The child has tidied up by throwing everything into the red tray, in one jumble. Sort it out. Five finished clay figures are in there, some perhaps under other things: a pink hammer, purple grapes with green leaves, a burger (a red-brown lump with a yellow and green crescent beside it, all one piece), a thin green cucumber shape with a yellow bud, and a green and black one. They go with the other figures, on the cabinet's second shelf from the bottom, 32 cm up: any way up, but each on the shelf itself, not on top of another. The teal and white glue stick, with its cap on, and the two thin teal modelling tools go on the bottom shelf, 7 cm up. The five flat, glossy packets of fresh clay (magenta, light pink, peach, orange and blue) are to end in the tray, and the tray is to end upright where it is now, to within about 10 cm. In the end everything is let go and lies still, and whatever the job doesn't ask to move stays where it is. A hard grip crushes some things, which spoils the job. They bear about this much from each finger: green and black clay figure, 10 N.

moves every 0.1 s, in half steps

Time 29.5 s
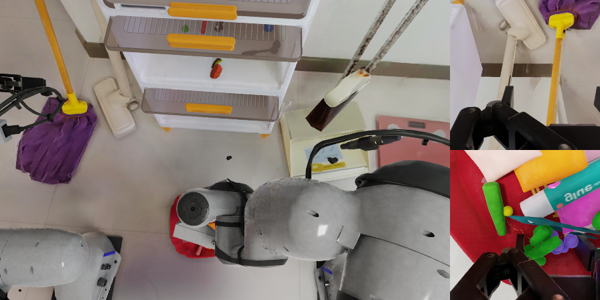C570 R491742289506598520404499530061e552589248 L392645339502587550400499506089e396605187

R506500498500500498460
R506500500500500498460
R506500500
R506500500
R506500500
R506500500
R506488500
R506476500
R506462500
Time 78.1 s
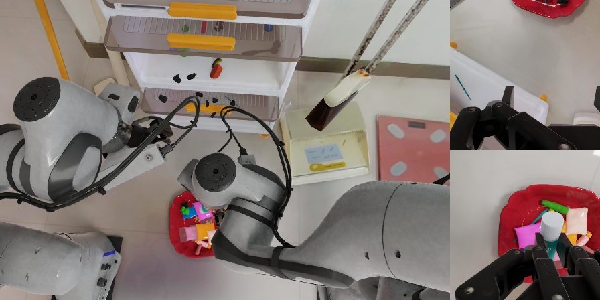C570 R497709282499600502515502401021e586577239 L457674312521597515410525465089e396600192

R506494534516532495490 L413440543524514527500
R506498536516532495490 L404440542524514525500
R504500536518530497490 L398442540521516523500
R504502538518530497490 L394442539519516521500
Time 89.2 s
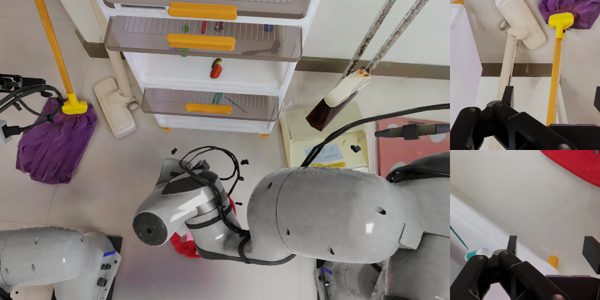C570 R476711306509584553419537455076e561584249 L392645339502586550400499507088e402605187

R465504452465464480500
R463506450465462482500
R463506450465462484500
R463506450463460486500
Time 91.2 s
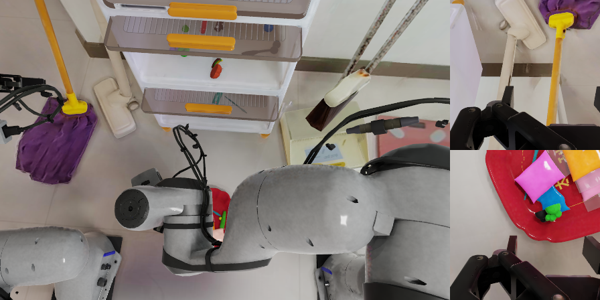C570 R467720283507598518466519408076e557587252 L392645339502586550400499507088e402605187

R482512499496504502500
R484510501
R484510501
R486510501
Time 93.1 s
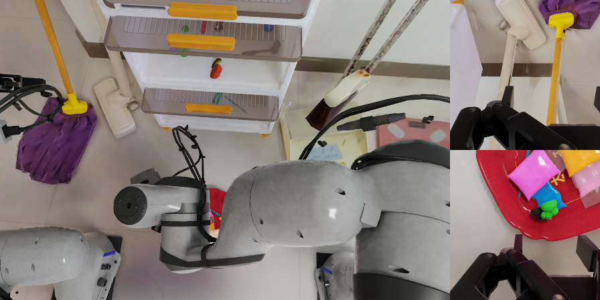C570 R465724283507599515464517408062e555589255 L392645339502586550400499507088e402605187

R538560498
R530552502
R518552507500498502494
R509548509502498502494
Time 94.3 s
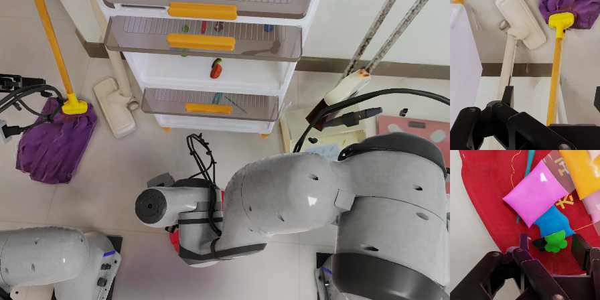C570 R471736283507599513463515408053e551592259 L392645339502586550400499507088e402605187

R497528508
R495524508
R494518506
R492514506
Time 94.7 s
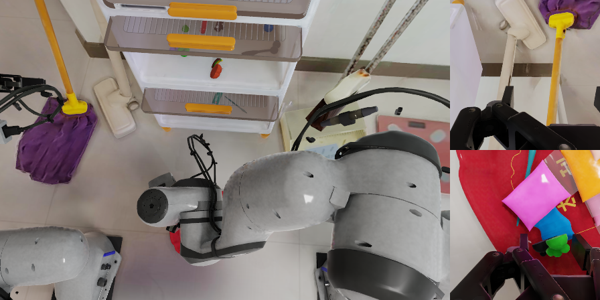C570 R471738283507599513463515408053e550593259 L392645339502586550400499507088e402605187

R492512506
R492512506
R494512504
R494508502
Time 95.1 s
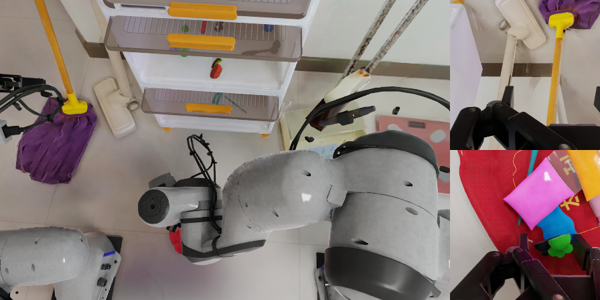C570 R471739284506599514464515408053e550593260 L392645339502586550400499507088e402605187

R494504500
R496500500
hold
hold
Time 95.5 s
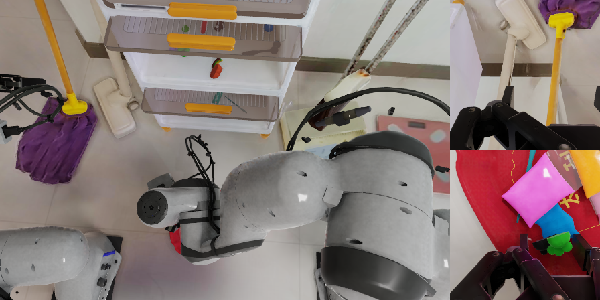C570 R470740284506599514464516408053e549594260 L392645339502586550400499507088e402605187

hold
hold
R502498500500500500485
R502498500500500500485
R502498500500500500487
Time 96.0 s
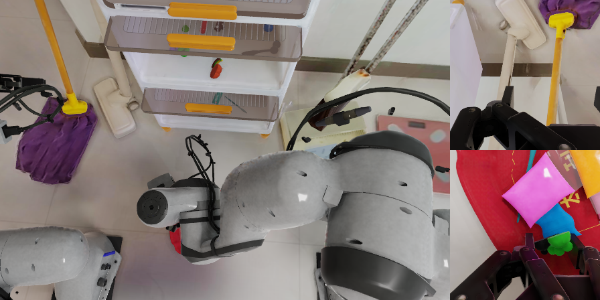C570 R470740284506599515464516408040e549594260 L392645339502586550400499507088e402605187

hold
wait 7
R502488500
R502478500
R502480500
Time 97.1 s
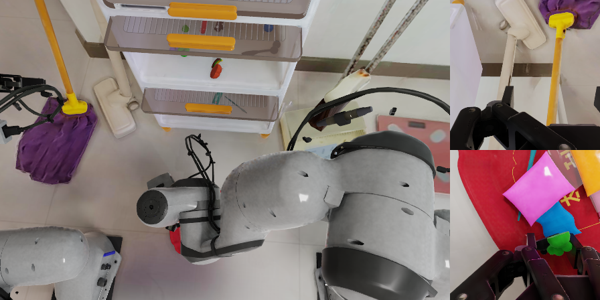C570 R470739284505599515464516408038e549594260 L392645339502586550400499507088e402605187

R504484498
R508490496
R510494493
R512496493
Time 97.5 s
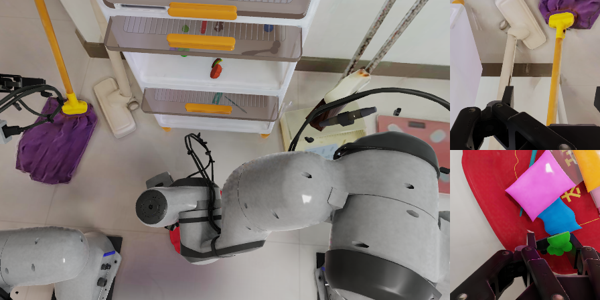C570 R469738285505599516464516408038e550593259 L392645339502586550400499507088e402605187

R510496493
R508496496
R506498498
hold
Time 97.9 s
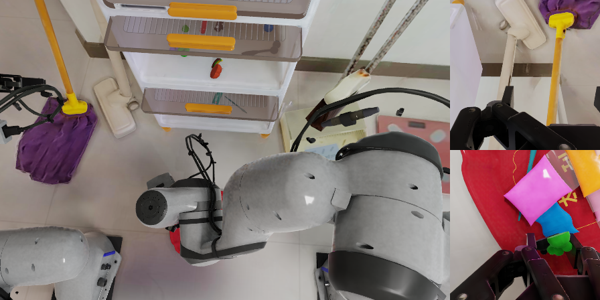C570 R470737284506599515464516408038e551592259 L392645339502586550400499507088e402605187

hold
hold
hold
hold
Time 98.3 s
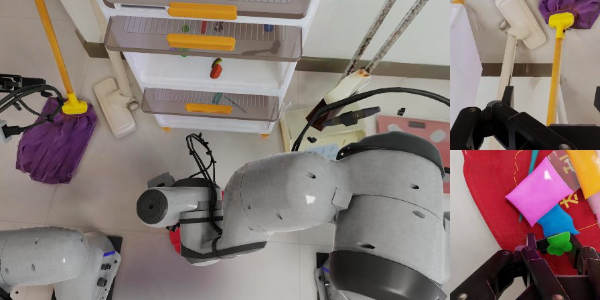C570 R471737284506599515464516408038e551592259 L392645339502586550400499507088e402605187

hold
R498480500
R498460500
R500422504504504500500
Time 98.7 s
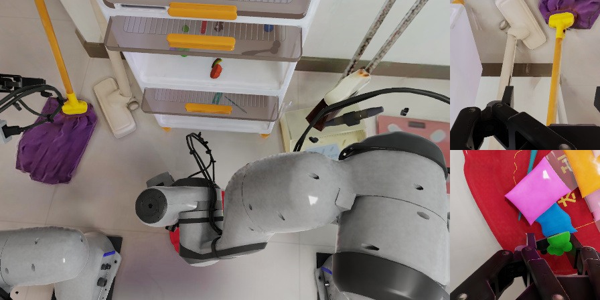C570 R470735284506599514464515408038e553591258 L392645339502586550400499507088e402605187

R505390510510510499500
R513380517520520503500
R521382521528530504500
R534394526535538508500
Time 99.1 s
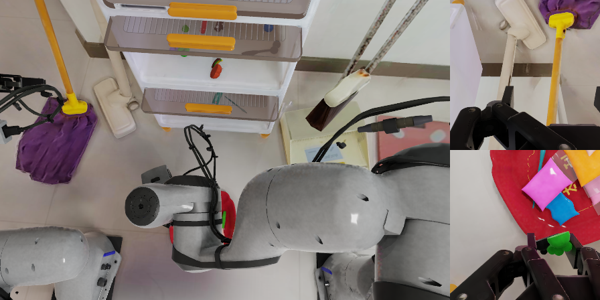C570 R471719286507598521456522413038e560585251 L392645339502586550400499507088e402605187

R540404530539542508500
R546412537543542511500
R549416543543542513500
R551418547543542515500
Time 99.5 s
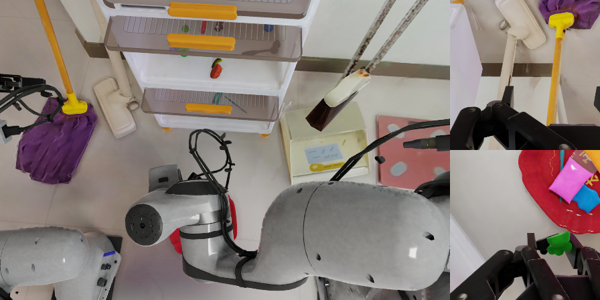C570 R478706291509592537439535428038e569581243 L392645339502586550400499507088e402605187

R551418549543542517500
R549416549543540519500
R549416549543538521500
R549416549544538525500
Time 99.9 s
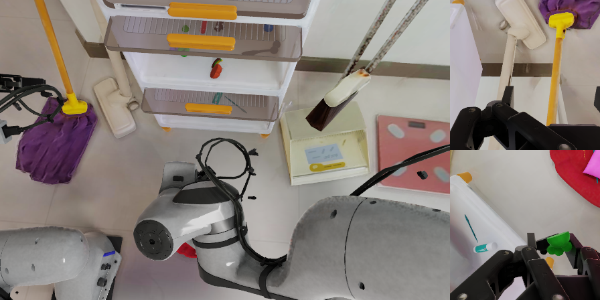C570 R486694299512584552425542449038e577578237 L392645339502586550400499507088e402605187

R549416549544536527500
R547416549544534529500
R547414549544532529500
R547414549544532531500
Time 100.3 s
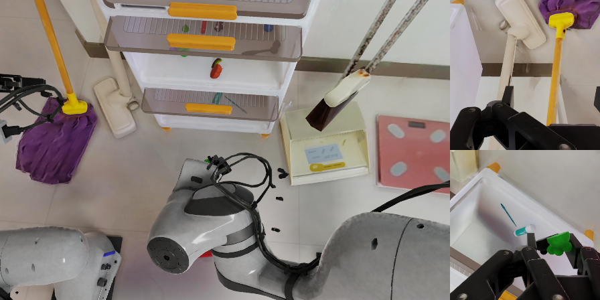C570 R493683306513574566413541472038e585577231 L392645339502586550400499507088e402605187

R547414551544530531500
R545416551544528533500
R545416551544526535500
R543416549544524537500
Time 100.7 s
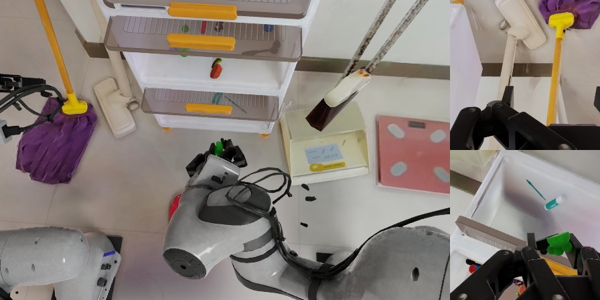C570 R501671313515561578405531493038e592578225 L392645339502586550400499507088e402605187

R543416549544522537500
R544416557546520537500
R544416565546518537500
R539432576538514534500
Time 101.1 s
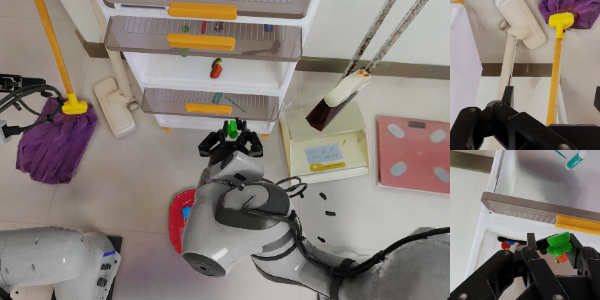C570 R509659322516546588402516510038e597578220 L392645339502586550400499507088e402605187

R531448582532508530500
R524462589526506526500
R508478568517500521500
R498494570509498515500
